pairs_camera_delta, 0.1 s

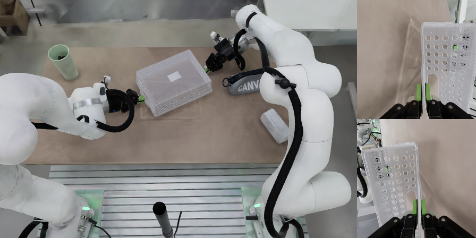R 114 -215 1253, -78 58 22, 40 21 89, 5. L -157 -86 1185, 79 -17 59, 40 -59 -70, 5. Camera 1063, 0 -45 -89

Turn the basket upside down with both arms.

R: position x=+0 y=+4 z=+6 rotation rx=+0.5 ry=+0.4 rz=-1.1 grip=-5 | L: position x=+0 y=+4 z=+8 rotation rx=-0.5 ry=-1.2 rz=+0.0 grip=-5
